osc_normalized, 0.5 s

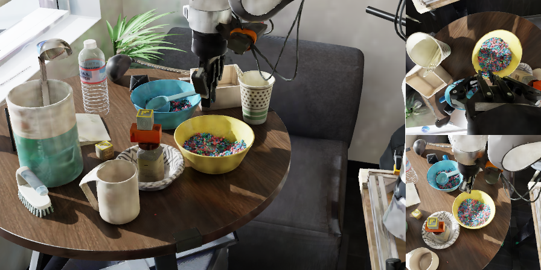R 504 30 123, 1 2 -100, 26 97 2, 25. Camera 361 1142 730, 12 -84 -53, -99 -14 0

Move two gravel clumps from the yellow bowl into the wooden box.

[0.099, -0.360, 0.016, -0.005, -0.004, 0.254, 1.00]
